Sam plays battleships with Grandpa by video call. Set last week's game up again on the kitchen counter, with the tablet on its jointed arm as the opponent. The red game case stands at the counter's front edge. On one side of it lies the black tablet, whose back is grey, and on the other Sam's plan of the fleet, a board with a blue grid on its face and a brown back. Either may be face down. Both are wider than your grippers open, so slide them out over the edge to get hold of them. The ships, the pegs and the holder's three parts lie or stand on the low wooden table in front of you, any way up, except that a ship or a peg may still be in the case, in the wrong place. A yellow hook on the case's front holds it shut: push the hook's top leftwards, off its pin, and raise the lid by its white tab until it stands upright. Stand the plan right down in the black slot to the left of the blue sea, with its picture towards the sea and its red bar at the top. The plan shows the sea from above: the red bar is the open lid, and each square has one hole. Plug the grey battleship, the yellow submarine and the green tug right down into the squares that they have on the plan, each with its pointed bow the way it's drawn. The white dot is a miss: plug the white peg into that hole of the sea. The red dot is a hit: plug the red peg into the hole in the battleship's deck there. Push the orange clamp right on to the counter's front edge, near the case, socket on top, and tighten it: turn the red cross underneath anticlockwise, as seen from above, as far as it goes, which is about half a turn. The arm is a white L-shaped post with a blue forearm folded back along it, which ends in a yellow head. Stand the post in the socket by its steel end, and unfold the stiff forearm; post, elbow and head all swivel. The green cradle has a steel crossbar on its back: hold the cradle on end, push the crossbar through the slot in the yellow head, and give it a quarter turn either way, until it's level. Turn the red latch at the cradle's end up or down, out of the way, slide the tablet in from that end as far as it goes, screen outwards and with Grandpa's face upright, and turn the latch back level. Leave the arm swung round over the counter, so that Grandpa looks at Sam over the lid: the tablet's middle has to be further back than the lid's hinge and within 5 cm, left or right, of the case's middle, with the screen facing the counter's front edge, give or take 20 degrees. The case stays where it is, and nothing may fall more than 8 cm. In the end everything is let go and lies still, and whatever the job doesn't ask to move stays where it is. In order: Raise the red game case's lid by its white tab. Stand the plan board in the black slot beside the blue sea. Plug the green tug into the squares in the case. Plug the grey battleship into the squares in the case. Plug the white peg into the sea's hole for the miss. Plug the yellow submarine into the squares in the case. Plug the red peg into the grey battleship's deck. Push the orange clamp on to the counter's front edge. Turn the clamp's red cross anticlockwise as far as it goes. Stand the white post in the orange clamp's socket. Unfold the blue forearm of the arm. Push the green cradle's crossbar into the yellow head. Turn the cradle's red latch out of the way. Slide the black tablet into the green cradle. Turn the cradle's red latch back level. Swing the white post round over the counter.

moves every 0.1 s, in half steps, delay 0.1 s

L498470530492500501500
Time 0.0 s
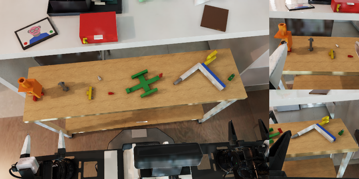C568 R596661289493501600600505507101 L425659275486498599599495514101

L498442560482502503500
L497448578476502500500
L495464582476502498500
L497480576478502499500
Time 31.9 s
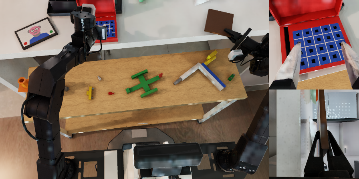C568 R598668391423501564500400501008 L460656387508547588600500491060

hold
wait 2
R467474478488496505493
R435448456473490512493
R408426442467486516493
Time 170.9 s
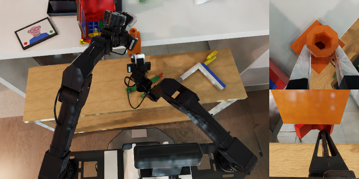C568 R503704381485515598599500515000 L498674385548564560578500437032

R505490484 L491500509
R503492482 L491500509
R501494478 L491502509
R499492480 L491500509
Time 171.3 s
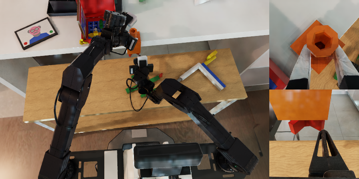C568 R505703378487514598599500514000 L498674385548564560578500437032

R501492484 L491500509
R501494486 L491502509
R501494484 L491500509
R501494484 L491500509
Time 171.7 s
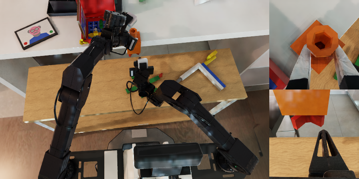C568 R505702375487514598599500514000 L498674385548564560578500437032

R501494492 L491502509
R500494498 L491500509
R500494502 L491502509
R500496500 L491500509
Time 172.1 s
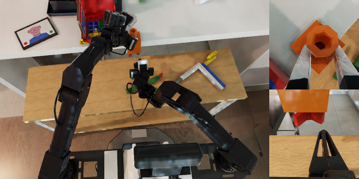C568 R505702373486514598599500514000 L498674385548564560578500437032

L491500509
L491500509
L491500509
L491500509
L491502509
L491500509
L491500509
L491500509
L491502509
R483502521 L491500509
R469502538500502498500 L491500509
R471502538 L491500509
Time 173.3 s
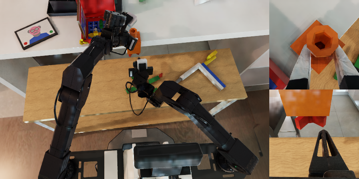C568 R503700375486513598599501514000 L498674385548564560578500437032

R488510535 L491502509
R498512534 L491502509
R504508532 L491500509
R508506527 L491500509
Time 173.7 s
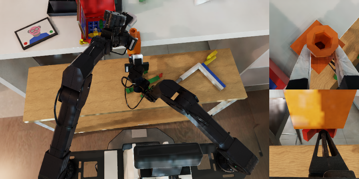C568 R500701381487513598599501513000 L498674385548564560578500437032

R511506521 L491500509
R511506517 L491500509
R515506519 L491500509
R518504523 L491500509
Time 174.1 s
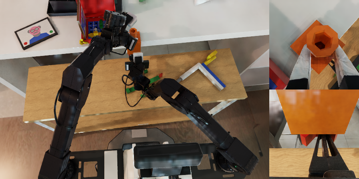C568 R500701383485513598599501515000 L498674385548564560578500437032

R520504523 L491500509
R524504526 L491502509
R526502530 L491500509
R528502530 L491500509
